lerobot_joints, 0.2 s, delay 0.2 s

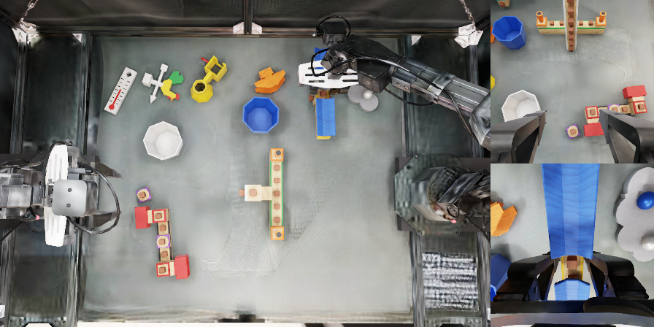R joints -43 13 18 1 58 46, 252 -187 57, -1 -1 -100, 1 -100 1, 32. L joints -5 -48 39 4 63 -6, -6 236 270, 0 -58 -81, -100 0 0, 55. Camera -8 10 864, 10 -1 -100, 1 -100 1
{"right_j1.pos": -42.9, "right_j2.pos": 13.5, "right_j3.pos": 18.0, "right_j4.pos": 0.7, "right_j5.pos": 57.6, "right_j6.pos": 46.4, "right_grip.pos": 52, "left_j1.pos": -5.0, "left_j2.pos": -48.1, "left_j3.pos": 39.0, "left_j4.pos": 4.1, "left_j5.pos": 63.3, "left_j6.pos": -6.4, "left_grip.pos": 91}

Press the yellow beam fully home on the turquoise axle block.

{"right_j1.pos": -43.1, "right_j2.pos": 12.1, "right_j3.pos": 17.4, "right_j4.pos": 0.6, "right_j5.pos": 58.8, "right_j6.pos": 45.7, "right_grip.pos": 28, "left_j1.pos": -5.0, "left_j2.pos": -48.1, "left_j3.pos": 39.0, "left_j4.pos": 4.1, "left_j5.pos": 63.3, "left_j6.pos": -6.4, "left_grip.pos": 90}
